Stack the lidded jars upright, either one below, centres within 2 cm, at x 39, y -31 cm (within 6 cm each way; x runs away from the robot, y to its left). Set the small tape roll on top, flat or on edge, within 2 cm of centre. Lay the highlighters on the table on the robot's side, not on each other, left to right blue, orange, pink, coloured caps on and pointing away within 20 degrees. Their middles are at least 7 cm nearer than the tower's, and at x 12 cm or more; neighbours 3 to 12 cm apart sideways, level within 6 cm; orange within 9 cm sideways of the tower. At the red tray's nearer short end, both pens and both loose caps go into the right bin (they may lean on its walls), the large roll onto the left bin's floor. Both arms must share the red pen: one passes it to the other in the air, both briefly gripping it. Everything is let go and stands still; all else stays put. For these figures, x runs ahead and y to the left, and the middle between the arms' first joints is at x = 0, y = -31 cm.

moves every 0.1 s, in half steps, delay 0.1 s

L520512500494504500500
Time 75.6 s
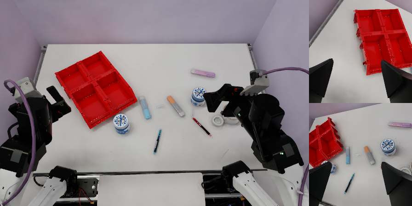C560 R549662349468522592590537523087 L411667348464534587589484544087

L540524496490508502500
R500516503496496496500 L562540493484512502460
R499530507490492490500 L566548491482510502460
R497544509487488485500 L556550487482504502463
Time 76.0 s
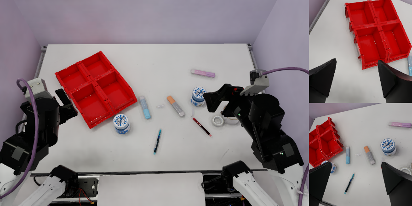C560 R549662349468522592590537523087 L420671349473539588593487534062

R496558510483484481460 L552548486482500502489
R493568507480478478460 L552546486482500502494
R494568506480476475464 L558546486482502502500
R494550500487480482490 L534528491489498500500
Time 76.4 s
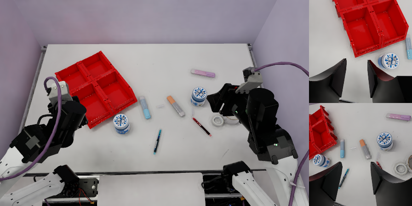C560 R550668351466531589591533523048 L431679348480547586596492528038

R493550499487478482494 L538522492492498500500
R494552497487478482500 L544520492491500497500
R496558502485478478500 L559528490489506500500
R496550502487482482500 L548518493492504500500
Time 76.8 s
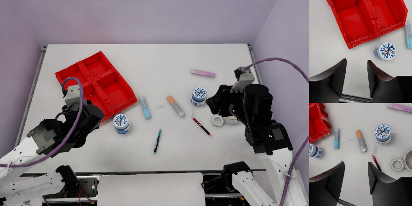C560 R550677352462542582592527529039 L441687346483556581597496523038

R496554502485482481500 L549518495491504497500
R497550500485480481500 L556516493490506496500
R497560503484478479500 L573520493487512493500
R499546499488482483500 L564514494490510493500
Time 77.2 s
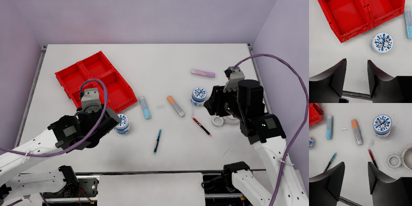C560 R549685354461553575592521533039 L449693345484561577598502518038

R497548497487482482500 L568516496488510492500
R497552497484480482500 L576518495488512489500
R496558499484478479500 L589520494487514488500
R497546497487482485500 L575510497490512487500
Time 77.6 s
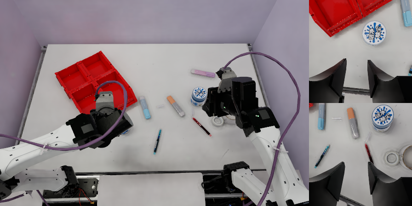C560 R550693355461563567591516537039 L458700344487568572599507511038

R497548497487480485500 L578512497490512487500
R496548499487478482500 L581512497488512486500
R494558500484476479500 L596522495486516489500
R494546497487480485500 L576514495490512490500
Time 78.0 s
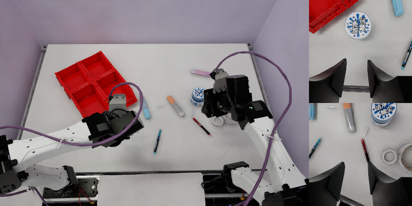C560 R550700356462571559590513542039 L468706343492573567600507505038

R494544497488480483500 L576516495488514492500
R496546502487480482500 L581514497487516490500
R496558504483478478500 L595522496484518490500
R497544503487482482500 L578516497488516492500
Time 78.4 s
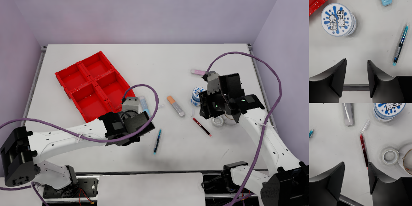C560 R550706356463578551588510547039 L476712342495578562600507499038

R497538509490480482500 L578518494488516492500
R496534513493480482500 L580518494487518490500
R493544519488478480500 L592524497484520490500
R493528519494482486500 L575518497487516493500
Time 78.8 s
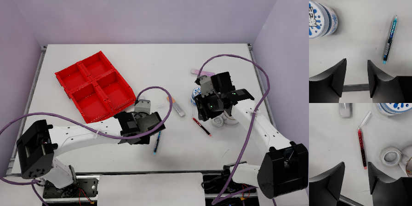C560 R550717356468587537584508553039 L487720341499584555599507491038

R493518524498482487500 L566516497487516493500
R492508526501482487500 L561508497491514492500
R491512527501480487500 L562508499491514492500
R492516523498482487500 L557510499493514493500
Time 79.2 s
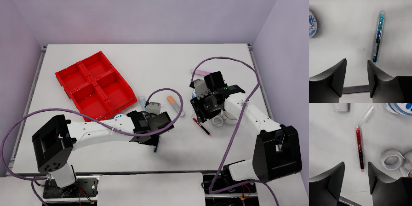C560 R551724357472592528581507558039 L494725340502587549599507485038

R493510519500484489500 L551506499493512493500
R492504520503486491500 L545500499494512492500
R492500520503486491500 L541496500496510493500
R491502519501488493500 L537496502496508493500
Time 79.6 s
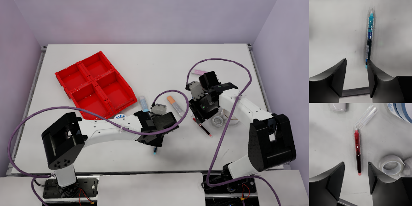C560 R551728358476594523578506562039 L498729340503589545598506481038

R492502517501488493500 L534496502497508494500
R490502516501488493500 L533498504497506494500
R492500514503490494500 L531496505498506493500
R490494516504490496500 L528492505498504493500
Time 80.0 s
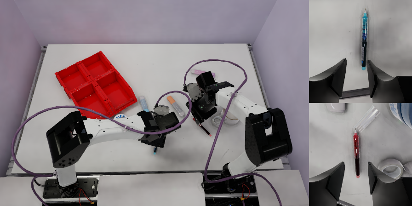C560 R551731358478596519577505564039 L501731340505591542597506478038

R493488516506492497500 L523486505501504493500
R492486514506494500500 L521484507501502493500
R492484514506494500500 L520482505501502493500
R490486513506494500500 L520482505501502493500
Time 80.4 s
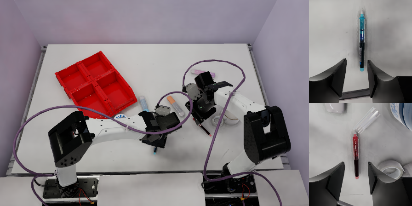C560 R551732359480596518576504565039 L502732340505591541597505476038

R490484513506494500500 L517486505
R493488510506496500500 L509492503
R496492504 L503496500
hold
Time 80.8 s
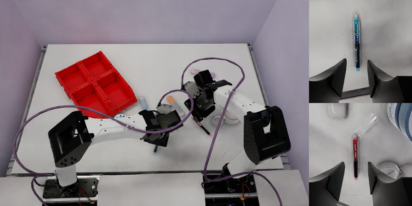C560 R550730360479596520574502567039 L505731340508591542597502476038

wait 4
L497514511500498503500
L498528520
L499530518
L498536520
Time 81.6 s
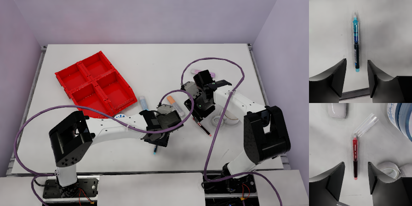C560 R550730360479596520574502567039 L505732341508591542597503475038

L495536520
L493536519497498503500
L490536513
L486536509497498506500
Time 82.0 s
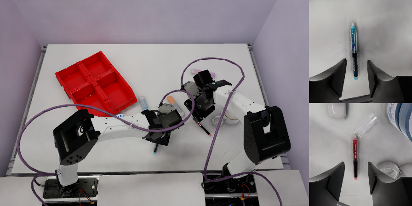C560 R550730360479596520574502567039 L506735343509590542597502475038

L486534506
L486530506
L489526506
L489524503499498504500
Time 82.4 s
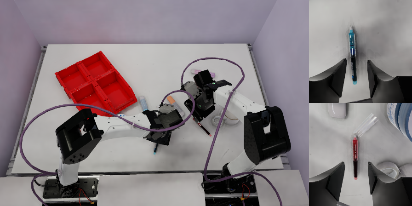C560 R550730360479596520574502567039 L507736344510590542597501475038

L489522503
L490518502
L489516503
L489516503
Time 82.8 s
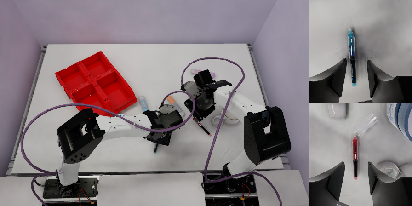C560 R550730360479596520574502567039 L507737344509590542597502475038

L487514502
L487514502
L487514502
L489512500
L489510500
L490508499
L493504499
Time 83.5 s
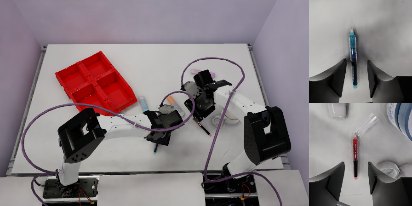C560 R550730360479596520574502567039 L507739344508591542597503476038

L496502499
hold
hold
L497500500500500500462
L497500500500500500462
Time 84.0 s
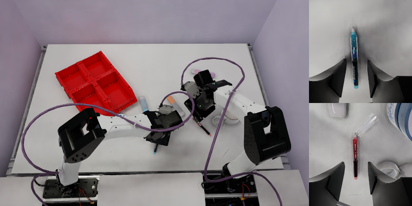C560 R550730360479596520574502567039 L506739344508591541597503476038

L497500500500500500475
L493500499500500503492
L493500499500500503492
L493500499500500503492
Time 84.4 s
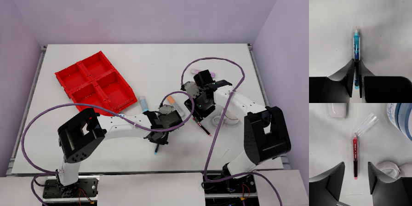C560 R550730360479596520574502567039 L507739344509591542597502476009

L497476500
L500452503
L486430517497492503492
L478410534497486500492
L473398549500480494492
L463398553500476494492
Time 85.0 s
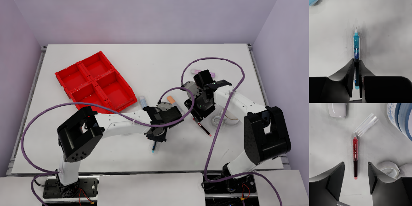C560 R550730360479596520574502567039 L503735347502592540598506480009

L459402552498476493492
L459408555498474493492
L470426540498478493492
L470430540498478493492
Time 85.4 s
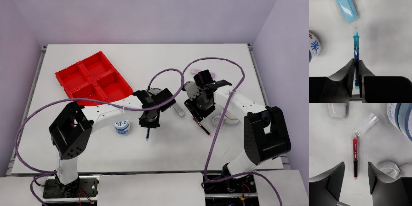C560 R550730360479596520574502567039 L495727355497592539599507491009

L468428542497478492492
L463422550497476492492
L471430545498480490492
L468438542497480492492
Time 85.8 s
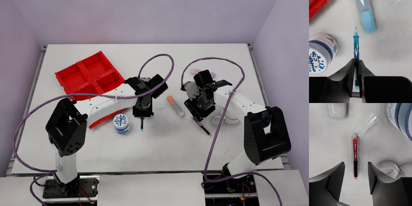C560 R550730360479596520574502567039 L486720364491593537600508504009

L467444540496480493492
L462442549496476493492
L470452543497480494492
L466464542493480496492
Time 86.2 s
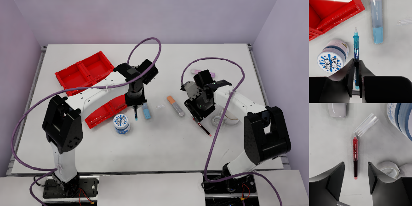C560 R550730360479596520574502567039 L479712372488593536599506516009

L464468540491480497492
L457462553493476496492
L466466545496478496492
L463470542494478497492
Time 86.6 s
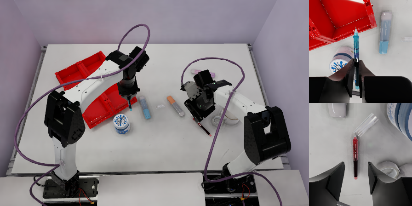C560 R550730360479596520574502567039 L471709381484593532596508527009

L463474542493478496492
L457474553493476496492
L463478545494478494492
L461492540493478496492
